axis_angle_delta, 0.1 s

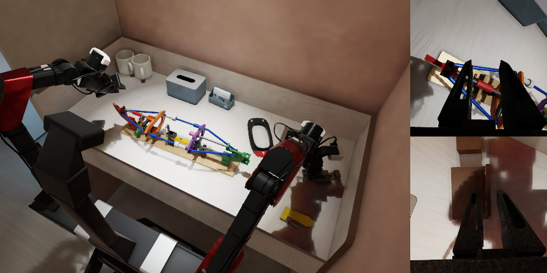R 489 -481 49, 36 -54 -76, -86 -51 -5, 15. L 349 264 200, 70 4 -71, 49 -75 44, 24. Camera -192 -428 854, 57 35 -74, 52 -85 0

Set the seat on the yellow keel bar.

right position: 0.2 -0.4 -0.9; rotation: 0.42 -0.90 0.11 0.4; gripper: 1.7
left position: 0.0 0.0 0.0; rotation: 0.71 -0.70 -0.08 0.1
